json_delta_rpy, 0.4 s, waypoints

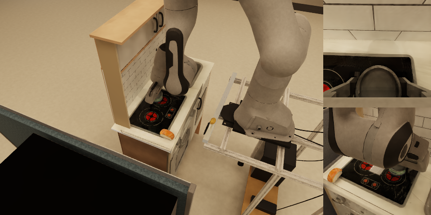R 440 -32 92, 22 1 -98, 2 -100 -1, 66. Camera 96 663 825, 28 -63 -73, -91 -41 0

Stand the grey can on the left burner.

{"arm": {"position": {"x": -0.5, "y": 3.0, "z": 5.5}, "rotation": {"roll": 0.0, "pitch": 0.1, "yaw": 0.1}, "grip": 0.78}}
